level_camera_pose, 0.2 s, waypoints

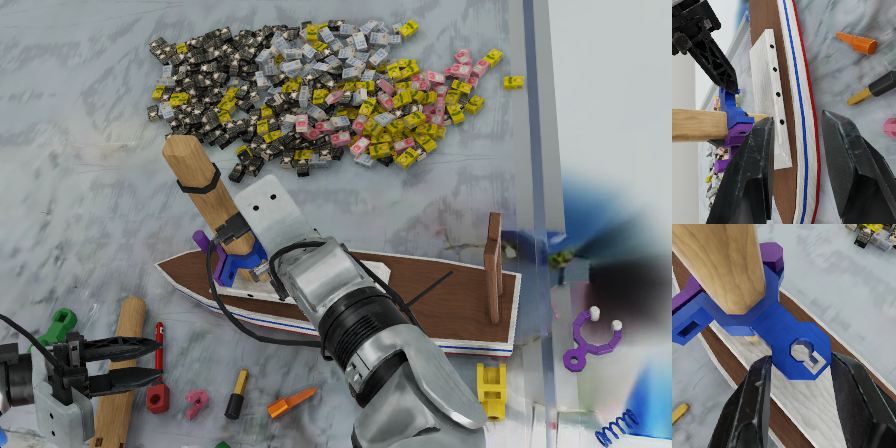R -186 614 396, -38 70 60, 85 0 53, 30. L -321 599 280, 85 45 28, -27 82 -51, 23. Camera 717, -17 81 56, 98 21 0
R453654349462570560585500553030 L420650320585545528473582449023

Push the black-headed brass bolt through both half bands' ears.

R453654349463571560585500553000 L420653318574565518444574463023
